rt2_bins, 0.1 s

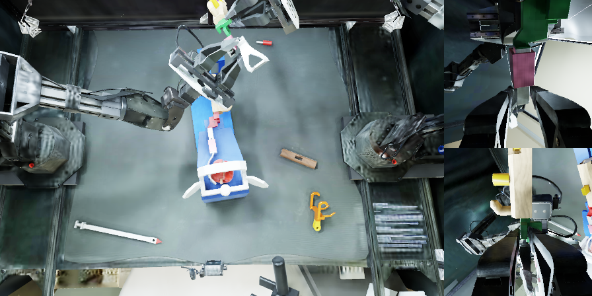R 181 -46 343, -7 81 -58, -39 -56 -73, 8. L 100 -57 366, 40 -70 60, 33 71 62, 18. Camera -198 -18 812, 25 -1 -97, -2 -100 1

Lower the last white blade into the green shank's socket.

0 128 128 128 128 128 128 255 128 128 127 129 129 128 255
